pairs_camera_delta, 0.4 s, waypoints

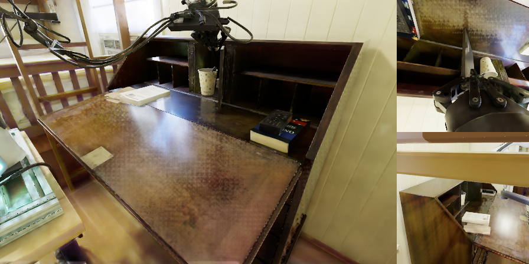R 57 -266 644, 29 48 83, -88 -20 43, 0. Camera 287, -1 -88 -47

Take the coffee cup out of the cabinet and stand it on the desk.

position x=-30 y=-2 z=+14 rotation rx=+2.6 ry=-1.5 rz=-0.8 grip=-1
